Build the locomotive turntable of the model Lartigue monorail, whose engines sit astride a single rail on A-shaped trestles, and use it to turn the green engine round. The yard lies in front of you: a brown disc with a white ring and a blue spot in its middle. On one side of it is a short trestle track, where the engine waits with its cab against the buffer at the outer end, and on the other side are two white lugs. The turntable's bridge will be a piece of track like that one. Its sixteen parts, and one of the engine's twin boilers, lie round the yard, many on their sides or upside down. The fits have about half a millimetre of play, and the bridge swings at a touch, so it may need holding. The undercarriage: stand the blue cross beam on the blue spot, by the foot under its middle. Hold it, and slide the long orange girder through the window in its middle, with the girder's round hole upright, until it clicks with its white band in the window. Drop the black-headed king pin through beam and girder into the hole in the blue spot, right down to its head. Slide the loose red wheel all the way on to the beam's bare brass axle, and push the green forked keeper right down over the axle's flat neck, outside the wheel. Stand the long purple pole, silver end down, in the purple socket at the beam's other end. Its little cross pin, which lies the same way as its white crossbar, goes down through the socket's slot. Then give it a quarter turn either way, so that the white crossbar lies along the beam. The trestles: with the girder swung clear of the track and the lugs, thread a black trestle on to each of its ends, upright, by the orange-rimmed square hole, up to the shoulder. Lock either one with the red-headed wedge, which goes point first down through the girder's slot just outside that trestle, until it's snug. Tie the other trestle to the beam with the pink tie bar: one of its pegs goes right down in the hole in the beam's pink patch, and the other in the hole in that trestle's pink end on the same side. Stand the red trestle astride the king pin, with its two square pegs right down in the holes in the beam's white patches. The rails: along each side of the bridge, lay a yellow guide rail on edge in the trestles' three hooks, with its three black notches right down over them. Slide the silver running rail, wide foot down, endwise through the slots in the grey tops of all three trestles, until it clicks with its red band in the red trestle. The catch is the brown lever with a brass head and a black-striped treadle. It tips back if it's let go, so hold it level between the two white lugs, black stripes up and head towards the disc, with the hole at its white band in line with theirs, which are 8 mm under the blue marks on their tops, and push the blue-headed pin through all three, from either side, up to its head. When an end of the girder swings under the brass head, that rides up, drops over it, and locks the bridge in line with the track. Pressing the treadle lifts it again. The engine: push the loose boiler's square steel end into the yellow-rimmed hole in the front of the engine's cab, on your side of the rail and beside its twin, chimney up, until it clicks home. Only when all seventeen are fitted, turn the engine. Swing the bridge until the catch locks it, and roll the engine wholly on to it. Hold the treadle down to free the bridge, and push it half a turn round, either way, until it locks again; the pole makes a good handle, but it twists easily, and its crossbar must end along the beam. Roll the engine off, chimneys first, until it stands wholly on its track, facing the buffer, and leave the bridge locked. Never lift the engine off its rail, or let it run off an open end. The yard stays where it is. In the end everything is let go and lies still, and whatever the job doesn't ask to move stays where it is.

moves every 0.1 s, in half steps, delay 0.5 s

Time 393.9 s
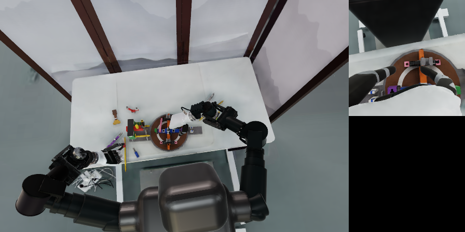C569 R499776329498586449400501505036e579711309 L437760312564515575487599491013e397671252

L517504493491490482492
L518506491489490482492
L525502494488486476492
L518506491491490482492
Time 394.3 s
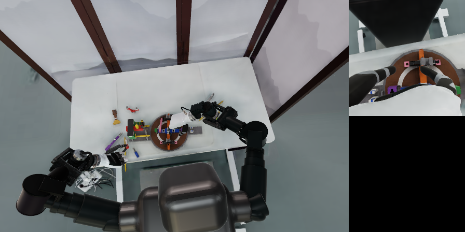C569 R499776329498586449400501505036e579711309 L441760311560511579502599485013e396673252

L520508491491490482492
L525506494490486476492
L520508491491490482492
L519512493489490482492
